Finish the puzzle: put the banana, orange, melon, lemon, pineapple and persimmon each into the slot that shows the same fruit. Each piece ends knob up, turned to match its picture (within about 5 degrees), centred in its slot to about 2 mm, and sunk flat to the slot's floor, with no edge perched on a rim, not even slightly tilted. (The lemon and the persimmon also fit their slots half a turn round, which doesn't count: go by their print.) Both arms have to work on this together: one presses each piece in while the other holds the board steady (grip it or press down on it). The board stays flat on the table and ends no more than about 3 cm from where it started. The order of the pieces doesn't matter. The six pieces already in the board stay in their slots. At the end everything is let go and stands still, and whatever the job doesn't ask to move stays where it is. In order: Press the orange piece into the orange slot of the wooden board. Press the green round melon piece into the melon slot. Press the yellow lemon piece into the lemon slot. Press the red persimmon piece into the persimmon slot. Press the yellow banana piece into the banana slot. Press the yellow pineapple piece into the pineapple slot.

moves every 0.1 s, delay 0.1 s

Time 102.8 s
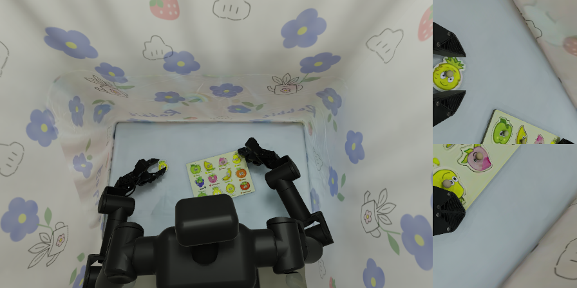C573 R533830345449577538559500580000e589764240 L436824325551568553569504428049e405764208

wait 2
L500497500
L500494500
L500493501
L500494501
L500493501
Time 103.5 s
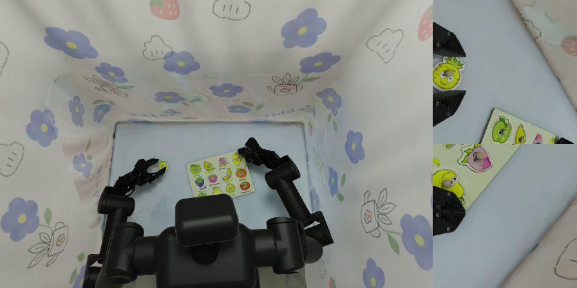C573 R533830345449577538559500580000e589764240 L436822325551568552569504428049e405764208

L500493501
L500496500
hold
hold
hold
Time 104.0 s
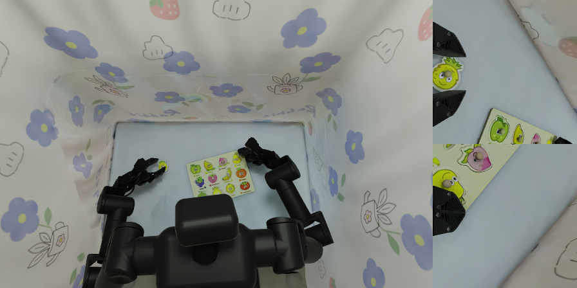C573 R533830345449577538559500580000e589764240 L436821325552568552568504427049e405764210

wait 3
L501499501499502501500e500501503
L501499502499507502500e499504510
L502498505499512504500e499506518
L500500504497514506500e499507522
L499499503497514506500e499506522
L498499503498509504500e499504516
